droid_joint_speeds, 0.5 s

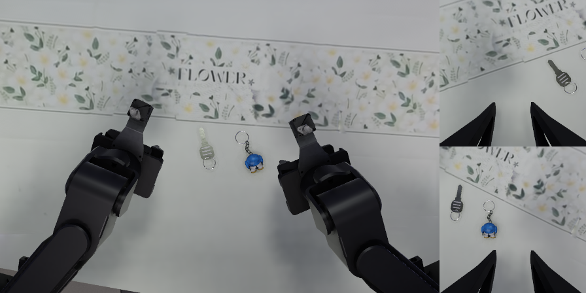R joints -28 22 45 -108 -27 -29 87, 425 -96 94, 39 17 -90, 37 -93 -2, 40. L joints 28 -29 -41 102 36 19 -78, 455 150 76, 41 -18 -89, -41 -91 0, 41. Camera 395 41 778, 8 -2 -100, -2 -100 2

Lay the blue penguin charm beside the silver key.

[0.00, 0.01, 0.00, 0.00, -0.01, 0.00, 0.00, 0.59, 0.00, 0.00, 0.00, 0.00, 0.00, 0.00, 0.00, 0.57]
